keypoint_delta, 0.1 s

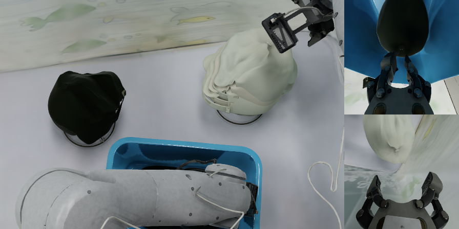R 245 936 457, -24 97 10, -53 -21 82, 118. L 38 1124 121, -19 98 11, -19 8 -98, 16. Camera 1269, 0 96 26, 100 0 0

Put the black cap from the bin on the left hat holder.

R500495498505500497499499504 L500500500503498516496501484
